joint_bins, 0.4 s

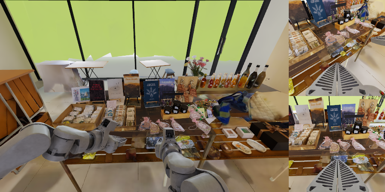R joints -75 7 -29 -146 -1 -68 -28, 483 -74 147, 82 0 -58, -1 -100 -1, 0. L joints 59 59 0 -141 -76 62 18, 476 131 148, 58 -41 -71, -57 -82 0, 0. Base. Camera 49 24 674, 87 0 -50, 0 -100 0

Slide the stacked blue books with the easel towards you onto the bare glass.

128 128 128 128 128 128 128 0 128 128 128 128 128 128 128 0 143 129 128
